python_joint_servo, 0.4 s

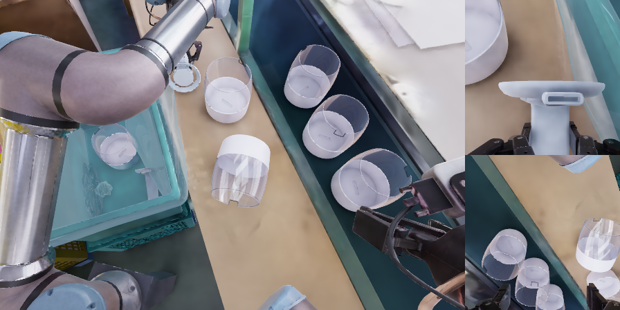R joints 60 -146 115 -84 -77 -28, 256 -193 415, 48 -1 -88, -2 100 -2, 88. L joints 84 -34 44 -80 -95 -26, 748 307 55, -35 -5 -94, -35 93 8, 45. Camera 150 31 740, 41 3 -91, 22 -97 6
right.servo_j([1.044, -2.550, 2.011, -1.463, -1.341, -0.492])
right.gripper.move(0.088)
left.servo_j([1.474, -0.594, 0.773, -1.389, -1.655, -0.446])
left.gripper.move(0.045)

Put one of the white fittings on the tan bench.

left.servo_j([1.474, -0.593, 0.785, -1.401, -1.655, -0.446])
left.gripper.move(0.005)
